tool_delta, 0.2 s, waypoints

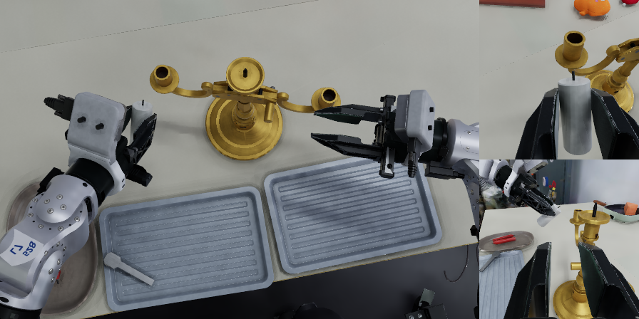R 92 625 185, -99 0 15, 15 0 99, 22. L -116 661 207, 37 50 78, 92 -10 -37, 24. Camera 822, 0 97 23, 100 0 0

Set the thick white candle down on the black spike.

R500500500500500500501 L543521504495523506488
